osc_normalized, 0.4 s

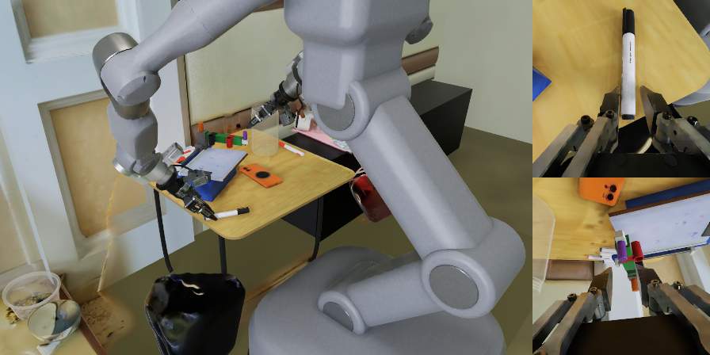R 412 -74 186, 67 23 -71, -32 95 0, 29. L 291 195 11, -30 -57 -76, -89 46 0, 24. Camera -568 827 713, 62 -62 -48, -70 -71 0

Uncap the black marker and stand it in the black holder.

[-0.032, 0.003, 0.006, 0.073, 0.057, -0.025, 0.31, 0.006, 0.015, 0.076, 0.004, 0.000, 0.000, 1.00]
